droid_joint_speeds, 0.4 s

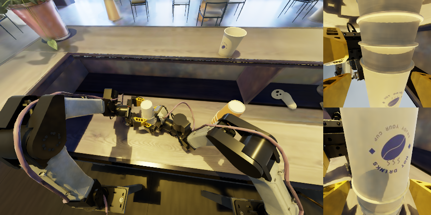R joints 48 140 67 70 -17 -1, 358 151 54, 43 90 -6, 90 -43 -1, 93. L joints 4 113 59 -19 80 -109, 355 172 101, 12 -98 -17, 99 13 -4, 94. Camera 81 50 567, 54 7 -84, 8 -100 -4

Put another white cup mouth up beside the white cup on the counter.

[0.00, 0.00, 0.00, 0.01, 0.00, 0.00, 0.06, -0.05, 0.04, 0.04, 0.02, 0.01, -0.01, 0.12]
